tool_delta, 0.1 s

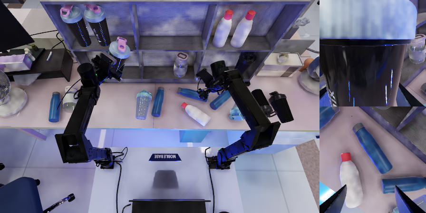R 245 761 503, -14 92 36, 78 -12 61, 73. L -221 637 596, 49 13 86, 81 30 -51, 79. Camera 952, 0 88 47, 100 1 0

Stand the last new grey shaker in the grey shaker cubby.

R479476519507482493501 L539487504519514489460
